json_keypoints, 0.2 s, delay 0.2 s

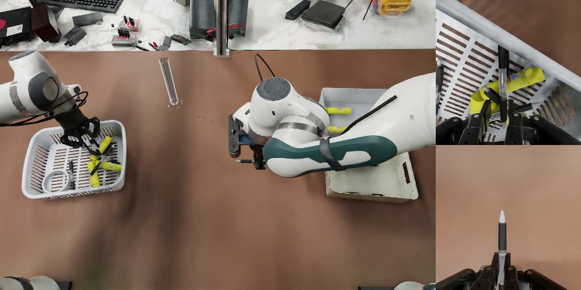R 406 -105 108, 0 -1 -100, 100 -1 0, 9. L 476 452 64, -26 -22 -94, 67 -74 -1, 26. Camera 8 -1 937, 48 2 -88, 2 -100 -2
{"right": {"points": [405.7, -104.0, 227.5, 391.2, -104.5, 107.5, 420.5, -104.8, 107.5]}, "left": {"points": [507.1, 477.9, 177.2, 490.9, 434.6, 64.1, 460.4, 468.7, 64.7]}}

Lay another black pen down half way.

{"right": {"points": [411.0, -221.8, 235.0, 401.1, -222.3, 115.0, 421.1, -222.8, 115.0]}, "left": {"points": [502.1, 470.1, 160.6, 486.8, 426.3, 47.6, 456.1, 460.6, 47.8]}}
